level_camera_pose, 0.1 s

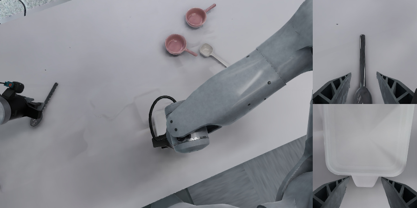R 58 758 104, 0 100 0, 98 0 21, 46. L -380 764 227, 16 90 41, 93 0 -36, 37. Camera 821, 0 96 28, 100 0 0
R514690276500600500598500521046 L405691307516590541593500464037

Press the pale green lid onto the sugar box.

R514689276500600500598500522047 L405691307516590541593500464038
